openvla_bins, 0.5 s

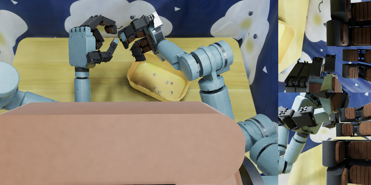R -60 -169 717, -95 30 -6, 11 14 -98, 8, tips -70 -82 99, -71 -104 107, -45 -104 99, -14 -81 62, 5 -92 53. L -73 -178 708, 80 -16 57, -25 -97 7, 18, tips -71 83 100, -69 108 104, -47 119 105, -12 82 61, 8 92 53. Camera 846, 1 -44 -90

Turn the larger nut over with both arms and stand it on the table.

128 128 128 128 128 128 13 128 128 128 128 128 128 128 128 128 128 128 128 128 128 128 124 129 126 128 128 128 34 128 128 128 128 128 128 128 128 128 128 128 128 128 128 128
